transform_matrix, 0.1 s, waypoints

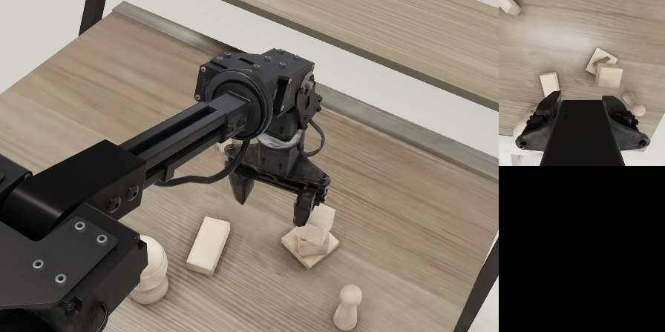R 307 10 102, -2 0 -100, 18 -98 -1, 51. Camera -3 -168 601, 52 34 -78, 55 -83 0
matrix: 0.984 0.178 -0.024 0.307 0.178 -0.984 0.005 0.010 -0.022 -0.009 -1.000 0.102; gripper: 0.051

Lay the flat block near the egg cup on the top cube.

matrix: 0.979 0.204 -0.018 0.286 0.204 -0.979 0.013 0.046 -0.015 -0.016 -1.000 0.075; gripper: 0.052
